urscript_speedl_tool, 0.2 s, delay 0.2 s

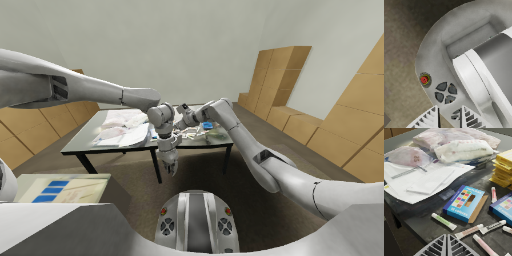R -141 367 629, -68 54 49, 59 0 81, 0. L -113 497 379, 0 100 0, 87 0 -49, 22. Base. Camera 554, 0 51 86, 100 0 0

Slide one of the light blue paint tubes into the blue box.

speedl(in_tool([0.000, 0.000, 0.000, 0.00, 0.00, 0.00]), a=5) # right
rq_move(255) # right
speedl(in_tool([0.000, 0.000, 0.000, 0.00, 0.00, 0.00]), a=5) # left
rq_move(206) # left
set_base([0.048, 0.010, -0.08])
